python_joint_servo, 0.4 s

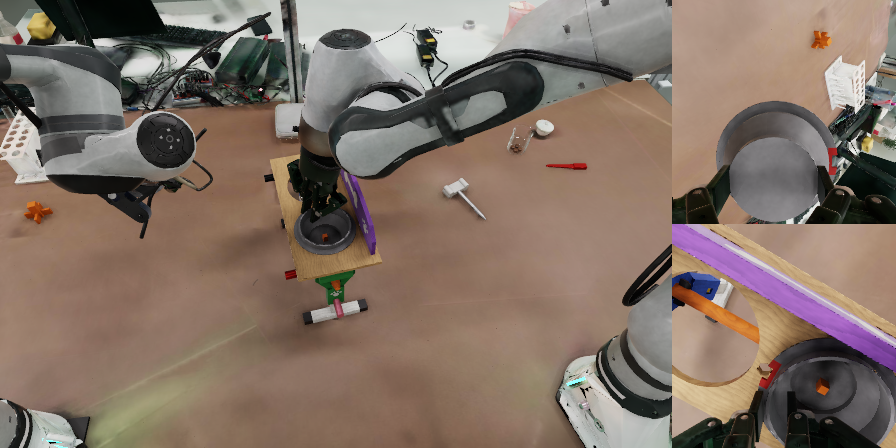R joints 11 15 45 -115 -4 134 109, 336 -1 215, -1 18 -98, -77 -62 -10, 22. L joints -13 -16 -31 -145 54 129 133, 439 320 272, 62 43 -65, 27 66 70, 72. Camera -202 3 857, 62 -6 -79, -10 -99 0
right.servo_j([0.192, 0.256, 0.781, -2.015, -0.078, 2.345, 1.907])
right.gripper.move(0.022)
left.servo_j([-0.225, -0.285, -0.546, -2.532, 0.943, 2.250, 2.317])
left.gripper.move(0.072)

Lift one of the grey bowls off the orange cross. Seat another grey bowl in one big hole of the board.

right.servo_j([0.197, 0.260, 0.779, -2.000, -0.083, 2.337, 1.921])
left.gripper.move(0.032)
